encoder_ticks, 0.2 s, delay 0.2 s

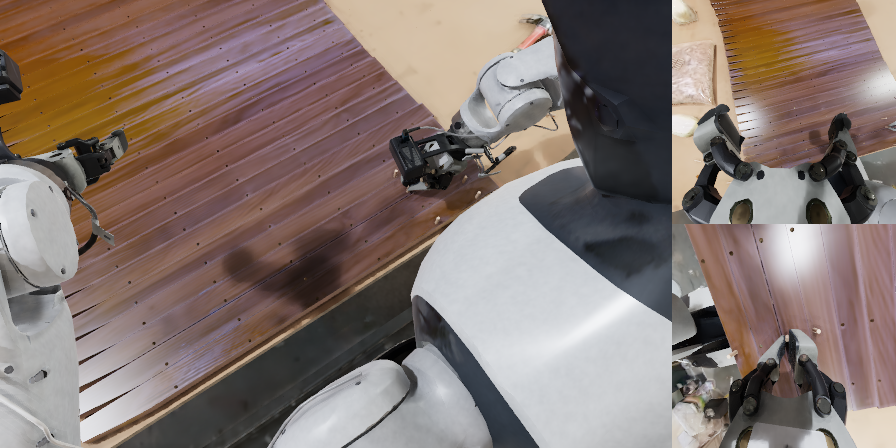R joints 19 -30 -37 -125 -17 -7 34, 317 -105 37, 14 53 -83, 97 -26 0, 4. L joints 67 -22 -108 -122 11 12 -75, 453 348 341, 77 -21 -60, -26 -97 1, 120. Camera 10 274 807, 37 -26 -89, -56 -83 1
2263,1711,1632,622,1860,1965,2430,4,2806,1798,824,663,2168,2188,1190,120

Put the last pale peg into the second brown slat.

2309,1724,1651,602,1919,1963,2493,18,2806,1798,824,663,2168,2188,1190,120
